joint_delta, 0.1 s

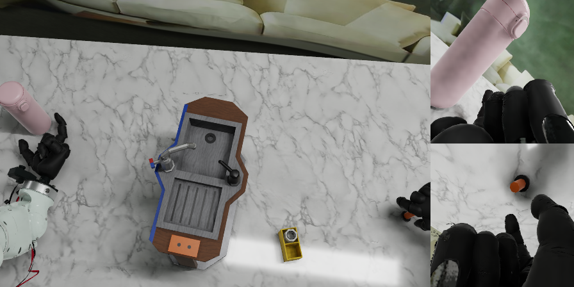R joints -17 -23 -32 -53 -55 -33 -50, 417 -476 68, -24 28 -93, -87 -48 9, 35, tips 11 -127 190, 9 -169 188, -10 -138 116, 11 -132 107, 20 -121 92. L joints 28 -53 61 -52 123 45 -56, 553 445 89, 71 71 -1, 71 -71 0, 84, tips -37 105 195, -31 207 200, -10 135 108, 3 134 100, 19 124 93. Camera 168 -31 1122, 34 3 -94, 8 -100 0

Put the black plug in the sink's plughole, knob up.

R477493513521593469538499t500500500i500500500r500500500 L500500500500500500500502
